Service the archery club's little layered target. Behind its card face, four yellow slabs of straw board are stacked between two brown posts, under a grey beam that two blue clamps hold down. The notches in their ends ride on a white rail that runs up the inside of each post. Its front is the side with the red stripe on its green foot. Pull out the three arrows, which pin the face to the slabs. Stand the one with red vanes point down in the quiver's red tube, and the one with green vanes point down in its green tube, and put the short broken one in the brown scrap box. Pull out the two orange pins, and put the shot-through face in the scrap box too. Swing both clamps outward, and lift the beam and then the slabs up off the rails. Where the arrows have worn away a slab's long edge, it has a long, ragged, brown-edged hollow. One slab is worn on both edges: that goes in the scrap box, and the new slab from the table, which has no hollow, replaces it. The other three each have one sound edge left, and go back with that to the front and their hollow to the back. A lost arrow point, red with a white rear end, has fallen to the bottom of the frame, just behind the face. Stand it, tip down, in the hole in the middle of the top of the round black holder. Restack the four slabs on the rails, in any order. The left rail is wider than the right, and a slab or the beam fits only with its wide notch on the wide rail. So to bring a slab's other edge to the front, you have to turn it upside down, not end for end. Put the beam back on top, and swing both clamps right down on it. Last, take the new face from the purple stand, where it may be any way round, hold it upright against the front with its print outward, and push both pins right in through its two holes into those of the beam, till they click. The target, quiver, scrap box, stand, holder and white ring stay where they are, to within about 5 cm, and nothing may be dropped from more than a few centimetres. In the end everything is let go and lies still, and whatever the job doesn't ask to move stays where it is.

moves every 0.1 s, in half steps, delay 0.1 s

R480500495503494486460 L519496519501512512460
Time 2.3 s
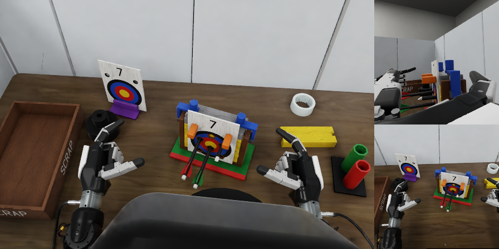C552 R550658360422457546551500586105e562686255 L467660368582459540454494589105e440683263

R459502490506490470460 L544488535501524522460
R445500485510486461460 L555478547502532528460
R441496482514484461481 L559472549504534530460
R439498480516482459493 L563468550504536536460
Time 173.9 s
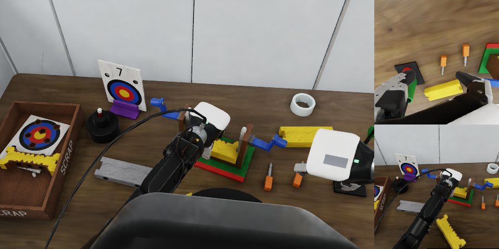C552 R572653339508598518407501536062e630581279 L517685385511599506553489584058e463665309

hold
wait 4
L500458500
L500416500
L502382506
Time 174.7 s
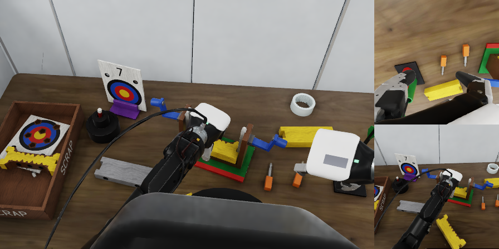C552 R572653339508598518407501536062e630581279 L517683384510599504553491584060e463664310

L504370508504500496500
L497400490506512496500
L492426470510522495500
L483472449508528498500
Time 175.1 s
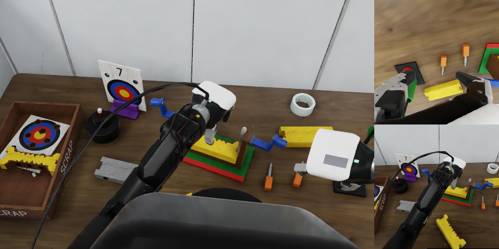C552 R572653339508598518407501536062e630581279 L519663382513599506557488581060e463658317

L476506437504528500500
L474522439500524500500
L474526437500522500500e427516482
L476526431500524500500e419510483
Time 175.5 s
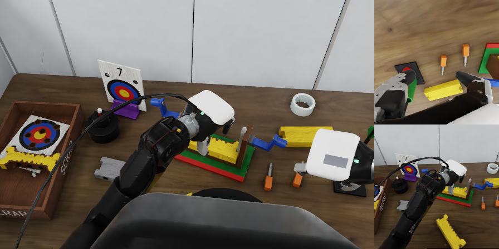C552 R572653339508598518407501536062e630581279 L516662371516599505571485569060e454662314

L470528430502526504500
L477520455500516504500
L481518455500514502500
L480518441500518500500e437496488
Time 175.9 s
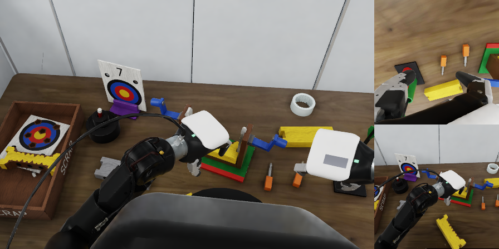C552 R572653339508598518407501536062e630581279 L513666360516599504580485558060e442664310

L478522427500524502500e423492485
L477518453500516504500
L479516455500514504500
L480514441500518502500
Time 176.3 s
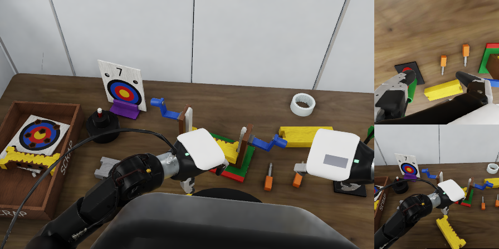C552 R572653339508598518407501536062e630581279 L510669350515599502586486549060e433663308

L480516429498522502500e443490481
L483514451498514502500e447482493
L482512461500512502500
L486510463500512502500
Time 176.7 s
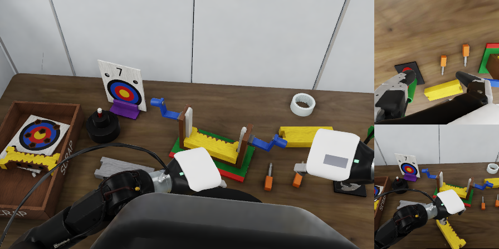C552 R572653339508598518407501536062e630581279 L508672339515599500592486538060e425662305

L486508463498512502500
L488508469498510502500
L491504477498506500500
L493504480498506500500e478486501
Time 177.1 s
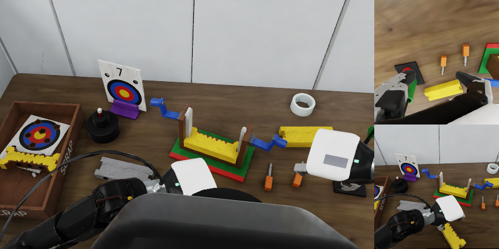C552 R572653339508598518407501536062e630581279 L506673333514599498594487532060e421662303

L495504482e478484503
L491506485500504502500
L493502484500506502500
L495502484
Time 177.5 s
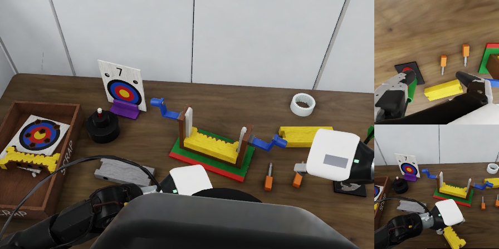C552 R572653339508598518407501536062e630581279 L505674330514599497595488529060e418660302

L495500490
L498500494
hold
hold
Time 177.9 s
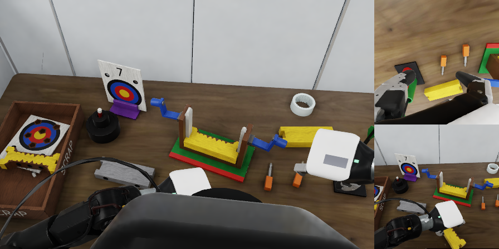C552 R572653339508598518407501536062e630581279 L505674329513599497595488527060e418660302

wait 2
L498520500
L498534500
L496540500498502500500
L496534500
L496524502
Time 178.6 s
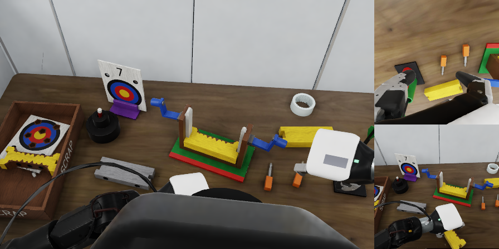C552 R572653339508598518407501536062e630581279 L505678328514599497596487526060e417662299

L498520502
L498518502
L500518502
L500518500
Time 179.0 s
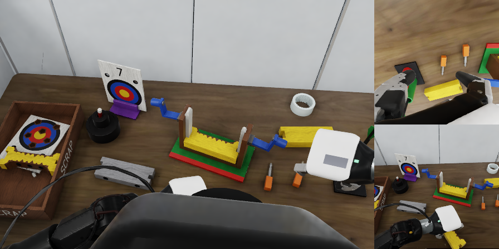C552 R572653339508598518407501536062e630581279 L504682328514599497596488526060e416663297

L500518500
L500514500
L500508502
hold
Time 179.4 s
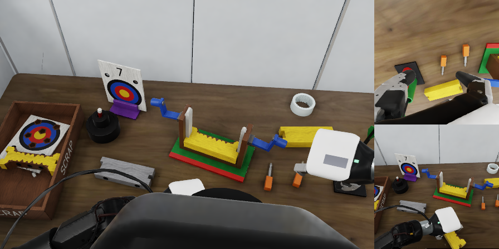C552 R572653339508598518407501536062e630581279 L504685328513599496596488526060e416664295

hold
hold
L500500502502500500461
L500500502502500500461
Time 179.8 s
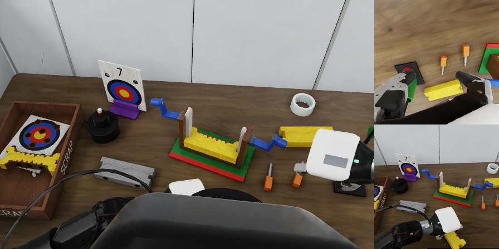C552 R572653339508598518407501536062e630581279 L504685328513599497596488526053e415664295

L500500500500500500483
L502500500500500500485
L500500500500500500485
L500500500500500500485
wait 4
L502474508502498500490
L507448514506496500490
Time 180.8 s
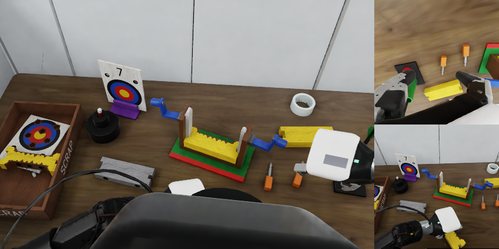C552 R572653339508598518407501536062e630581279 L504685329513599497596488526045e415664295

L516440537512488497490
L527440554516484493490
L530452560516482495490
L528456562512482495490
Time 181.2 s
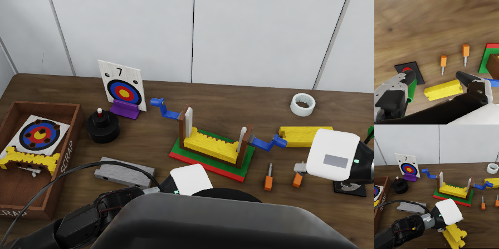C552 R572653339508598518407501536062e630581279 L506677336513599504593487534045e420662301

L528456564510482495490
L528456568510480495490
L521468547508488498490
L519468545504488498490
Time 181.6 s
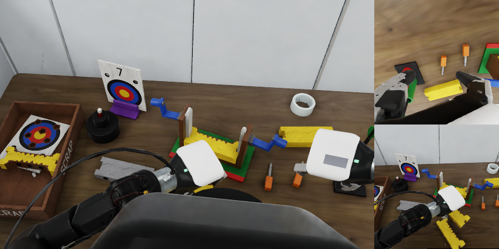C552 R572653339508598518407501536062e630581279 L510670347513598512588483544045e427661307

L517462553504484498490
L522452569506478496490
L517464547504486496490e543496519
L521454557502484496490e554488527
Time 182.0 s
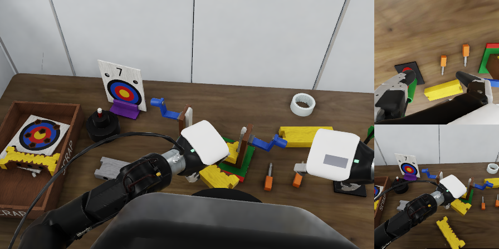C552 R572653339508598518407501536063e630581279 L511666356512598515583482552045e433659312

L523442579500476494490
L526426601496468492490
L526420603494466492490
L521440579492472494490e575458540
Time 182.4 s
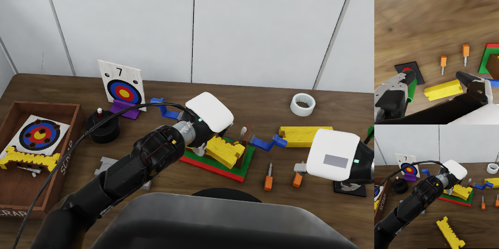C552 R572653339508598518407501536063e630581279 L514656371511598514572482567045e444654320

L517462553492480496490e563476520
L516482531492486496490
L510490525492488498490
L507488522494490498490
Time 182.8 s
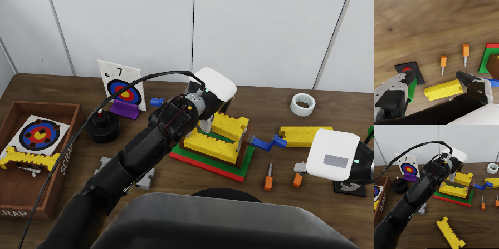C552 R572653339508598518407501536063e630581279 L516651381511599511563485576045e454649325

L505488514498494498490e530500498
L504496508498494498490e530510492
L508506504496494496490
L506512504494494496490
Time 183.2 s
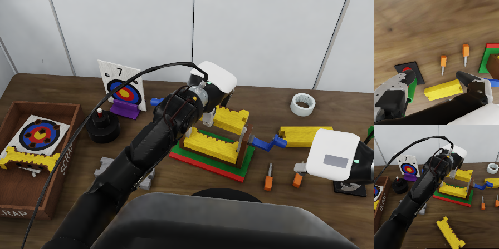C552 R572653339508598518407501536063e630581279 L517650384511599510558486580045e459648325

L502514506494494498490
L500510506496494498490
L500502504e515510491
Le514508493
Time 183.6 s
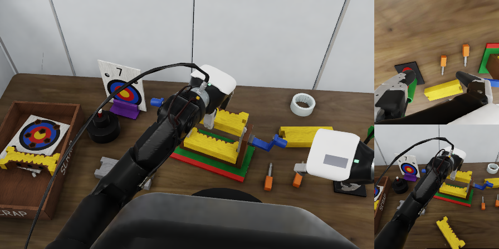C552 R572653339508598518407501536063e630581279 L517653385511599506555489583045e461649324

L504496498
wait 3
L502500502
L502502504500500498490
L500506504
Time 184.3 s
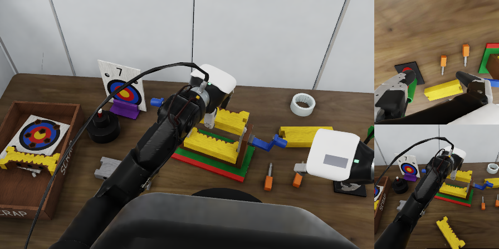C552 R572653339508598518407501536063e630581279 L517653385512599506555489583045e463650323

L500508502
L500512500
L502516500
L502518500
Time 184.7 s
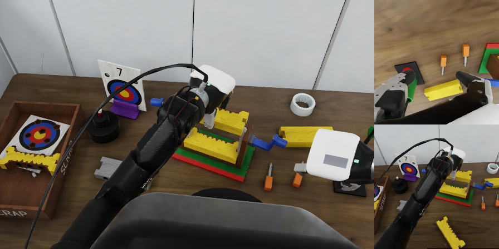C552 R572653339508598518407501536063e630581279 L517654385513599506554488583045e462651323

L502518500
L500514500
L500508502e509508491
Le510506493
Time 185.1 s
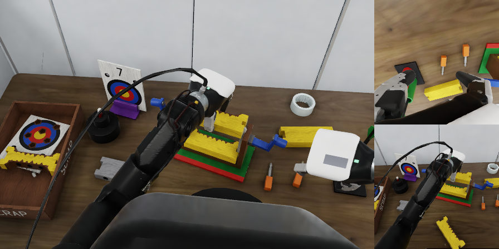C552 R572653339508598518407501536063e630581279 L517657385512599506554488583045e462652322

hold
hold
hold
hold
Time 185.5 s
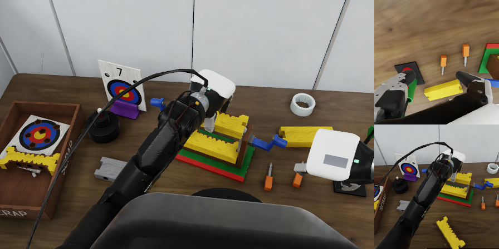C552 R572653339508598518407501536063e630581279 L518657385512599506555488583045e463653321

L500528500
L500556500
L500572498
L498572496
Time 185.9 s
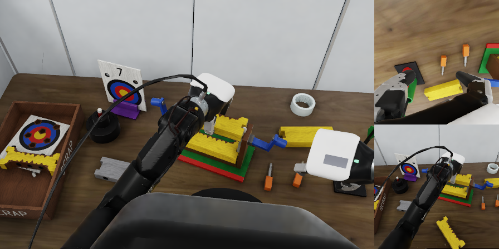C552 R572653339508598518407501536063e630581279 L518662385513599507554487583045e463656319

L498554496
L500544496
L500536498
L500532498
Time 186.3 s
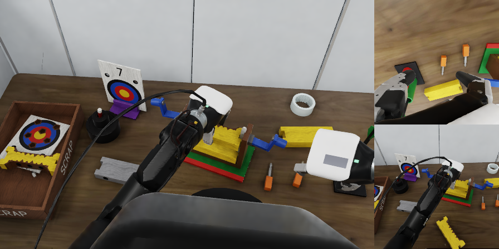C552 R572653339508598518407501536063e630581279 L517671385513599507554487583045e462660315

L500526498
L500518498
L500516498
L500516500
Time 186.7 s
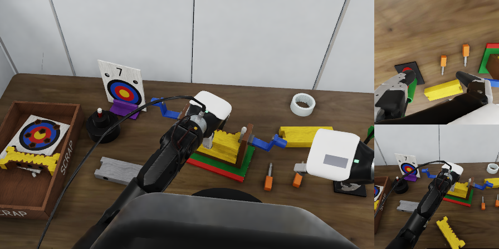C552 R572653339508598518407501536063e630581279 L517675385513599506554488583045e462662313

L500518500
L500518500
L500514500
L500508500
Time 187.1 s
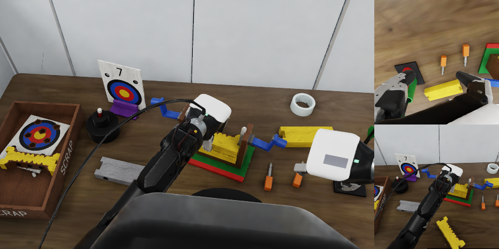C552 R572653339508598518407501536063e630581279 L517678385513599506554488583045e462663312

hold
hold
hold
R506512528494514506515 L502500500500500500528
R511522553489528511515 L502500500500500500528
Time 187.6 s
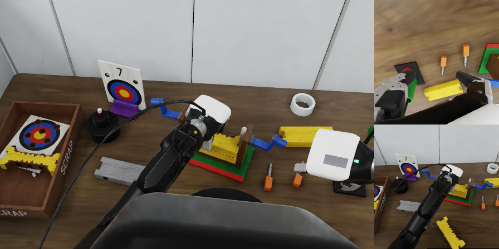C552 R572653339507598517407501537065e629581280 L517679385513599506554488583046e462663312

R516530573489534513510 L500500500500500500516
R515532575491534513505 L500500498500500500506
R515538579489538513500 L500460500
R515540583487540515500 L500422500
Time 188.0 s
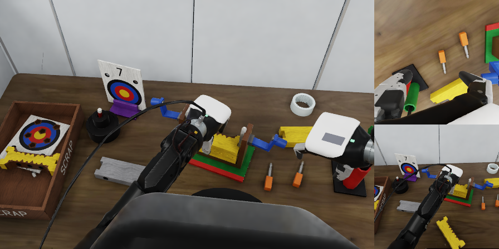C552 R574658351501600508419496558073e627584288 L517679385512599505554489583060e462662313

R516546591487546517500 L502396500502504498500
R518550599487550519500e475560558 L504390498506506496500
R518552599487552521500e473566556 L492438468506518498500
R518554595485552521500 L486482441506532498500
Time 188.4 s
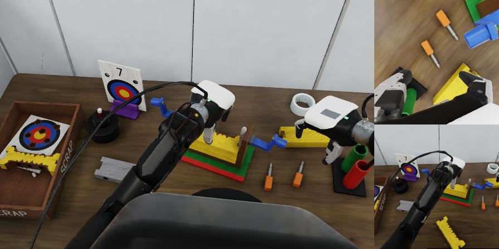C552 R576665368488599500442493581073e622592299 L518663383513599506557488581060e462658317

R517552583487548519500 L475526415504536500500
R515548575489544517500 L464548406500534502500
R512542565489540517500 L464554400498534502500e403534456
R512538559491538515500 L466550400500534502500e399522460
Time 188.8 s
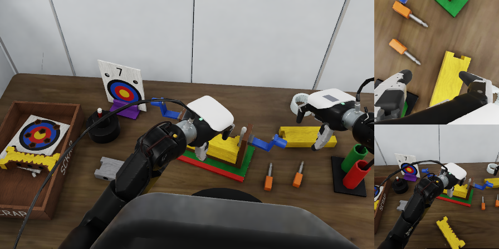C552 R579673384473596498472494596073e617602308 L516665368516599504575485564060e451663312

R509534556493536514500 L460550400500532504500
R509534552493536514500 L462550398498530504500
R506524530494522508500 L465546394498530504500
R503514510496508502500 L465542394498530502500e413500455
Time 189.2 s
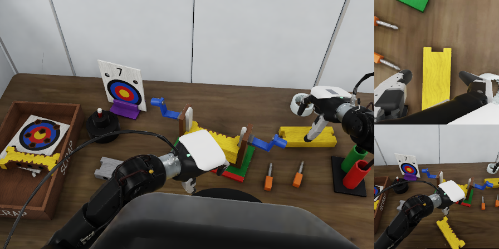C552 R581678395464593501495497600073e611609313 L511673350515599502587486546060e435667304

R498506500 L465538392496530502500e409490459
R500504500 L459540392496530506500
R498504498 L472526432496518504500
R498504498 L488514469496508502500
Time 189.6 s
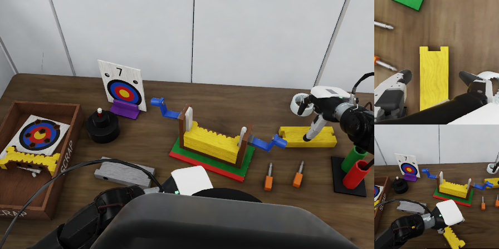C552 R581679395464593501497498600073e610610314 L506679331514599498595487529060e422667296

L496504496
hold
hold
hold
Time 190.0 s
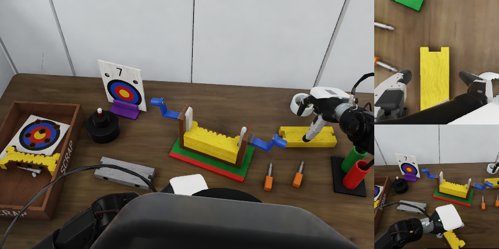C552 R580679395463593501497498600073e610610314 L505681329514599497595488527060e421667294

hold
hold
R500518500 L500518500
R500534500 L500532500
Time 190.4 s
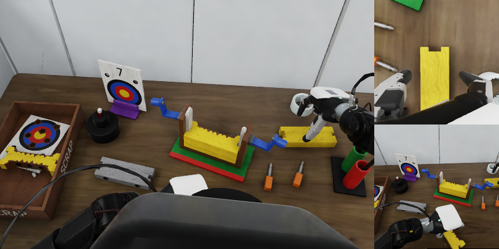C552 R581679395463593501497498600073e610611314 L505681329514599497596487527060e420667294

R500540498 L496540500
R498534498 L496538496e482494493
R498522500 L498526498e478486503
R500516502 L494522498
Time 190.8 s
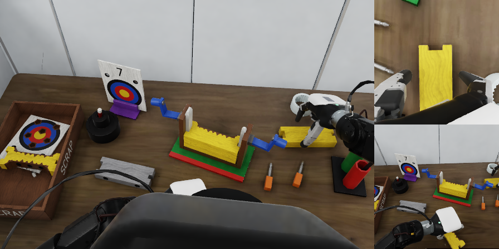C552 R581686395463593500498500600073e608615315 L505686328515599496596487526060e419668292

R500514502 L496518502
R500514502 L498518502
R498516502 L500518500e488492503
R498516502 L500520500e486490505
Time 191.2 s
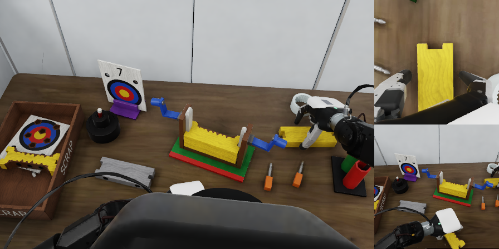C552 R581689395463593500498500600073e608617315 L505689329514599496595487527060e417667292

R498512502e492500506 L496518500
R498506502e494494506 L496510504
L498504502
R498492504
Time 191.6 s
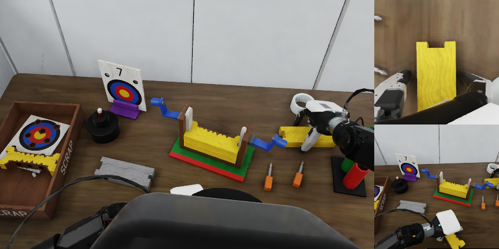C552 R581692394463593499498500600073e607618316 L505691328514599496596488526060e416666292

R498494504
R498494504
hold
hold
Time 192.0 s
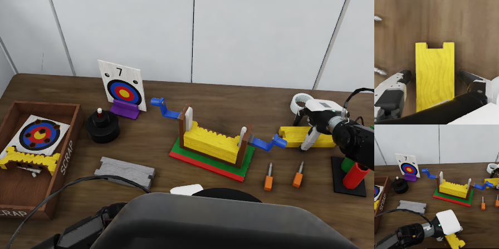C552 R581691395463593500498499600073e606617316 L505692328514599496596488527060e416666292

hold
hold
hold
R500500500502498502461 L500500500500500500461
R500500500502498502461 L500500500500500500461
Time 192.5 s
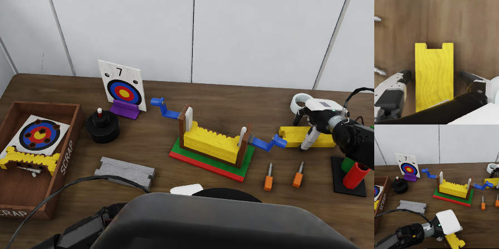C552 R580691395463593500497498600067e606617316 L505692329514599496596488527053e416666292

R502502500500500500482 L500500500500500500483
R504502500500502500489 L500500500500500500485
R504502500500502500489 L500500500500500500485
R502502498500500500489 L500500500500500500485
